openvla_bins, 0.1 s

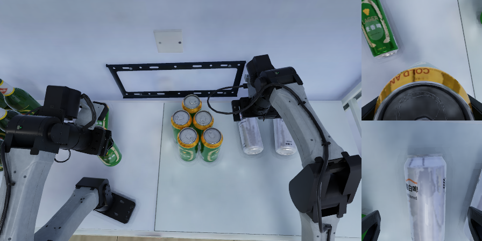R 235 -15 765, 4 32 95, 100 -7 -2, 98. L -232 58 651, 14 16 98, 97 18 -17, 66. Camera 787, -5 -47 -88

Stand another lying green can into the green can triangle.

128 128 128 128 128 128 254 138 126 127 130 134 139 66
